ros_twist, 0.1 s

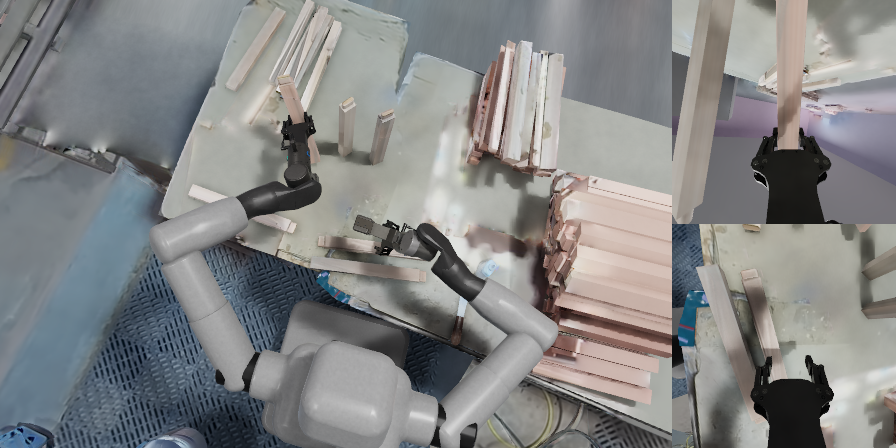R 417 -11 71, 20 32 -93, 98 -8 18, 61. L 647 295 217, 83 29 -48, -41 90 -15, 36. Camera 125 50 1447, 21 5 -98, 26 -97 0

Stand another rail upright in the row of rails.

right_twist: {linear: {x: -0.081, y: -0.023, z: 0.028}, angular: {x: -0.72, y: 0.55, z: 0.64}}
right_gripper: {position: 0.062}
left_twist: {linear: {x: 0.034, y: -0.066, z: 0.018}, angular: {x: 0.64, y: -0.73, z: -0.61}}
left_gripper: {position: 0.000}
